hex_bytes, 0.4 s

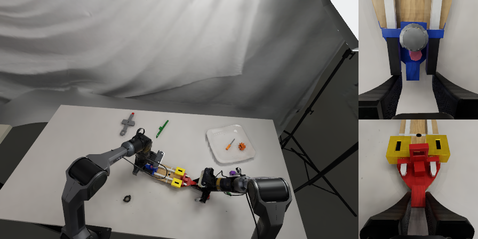R 100 894 338, -72 65 26, 34 -1 94, 18. L -152 874 421, -8 100 0, -33 -3 -95, 43. Camera 919, 2 77 64, 100 -3 0

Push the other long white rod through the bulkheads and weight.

800800800800800800F5580080779A7D59025377F9
